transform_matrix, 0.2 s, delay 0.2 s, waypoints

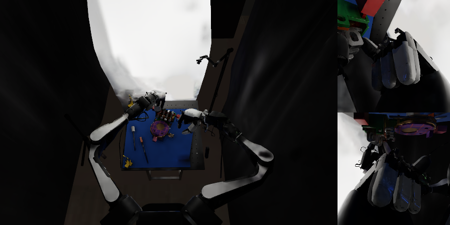R 396 -99 167, -53 82 -19, -84 -53 7, 25, tips 47 100 66, 49 48 71, 27 75 4, 40 74 -11, 54 71 -26. L 564 25 118, -30 -57 -76, 93 -36 -10, 21, tips 30 -98 70, 28 -53 73, 13 -73 13, 26 -76 -3, 41 -77 -14. Camera -139 -24 1206, 53 0 -85, 0 -100 0
right matrix: 0.045 -0.844 -0.534 0.396 -0.199 -0.532 0.823 -0.099 -0.979 0.069 -0.192 0.167; gripper: 0.025; thumb: 0.047 0.100 0.066; index: 0.049 0.048 0.071; middle: 0.027 0.075 0.004; ring: 0.040 0.074 -0.011; little: 0.054 0.071 -0.026
left matrix: 0.217 0.929 -0.301 0.564 0.738 -0.358 -0.572 0.025 -0.639 -0.098 -0.763 0.118; gripper: 0.021; thumb: 0.030 -0.098 0.070; index: 0.028 -0.053 0.073; middle: 0.013 -0.073 0.013; ring: 0.026 -0.076 -0.003; little: 0.041 -0.077 -0.014

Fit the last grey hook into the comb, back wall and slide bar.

right matrix: 0.041 -0.843 -0.536 0.396 -0.198 -0.533 0.823 -0.099 -0.979 0.072 -0.189 0.166; gripper: 0.031; thumb: 0.047 0.099 0.066; index: 0.049 0.050 0.071
left matrix: 0.217 0.927 -0.307 0.570 0.736 -0.362 -0.572 0.021 -0.642 -0.102 -0.760 0.118; gripper: 0.000; index: 0.028 -0.052 0.073
